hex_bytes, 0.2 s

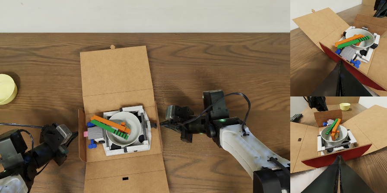R 62 738 192, -86 50 12, 14 1 99, 0. L -227 735 157, 61 50 61, 70 2 -71, 0. Camera 818, 0 93 37, 100 0 0

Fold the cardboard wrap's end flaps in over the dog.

80B7F281E8087FB803FFF80A82A8177F17F57E9FFF
